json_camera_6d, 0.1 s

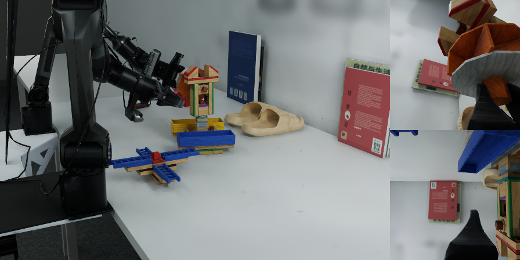R -52 -78 1205, 82 34 45, -38 -26 89, 47. L -21 -148 1368, 75 38 -54, -37 92 12, 24. Camera 451, 1 -95 -30
{"right": {"position": [-0.052, -0.078, 1.205], "rotation": [-0.420, 0.904, 0.082, -0.378, -0.257, 0.889], "gripper": 0.047}, "left": {"position": [-0.021, -0.148, 1.368], "rotation": [-0.545, -0.110, -0.831, -0.373, 0.920, 0.123], "gripper": 0.024}}

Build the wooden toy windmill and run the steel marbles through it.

{"right": {"position": [-0.060, -0.059, 1.170], "rotation": [-0.551, 0.834, -0.005, -0.389, -0.252, 0.886], "gripper": 0.048}, "left": {"position": [-0.021, -0.148, 1.368], "rotation": [-0.545, -0.110, -0.831, -0.373, 0.920, 0.123], "gripper": 0.000}}
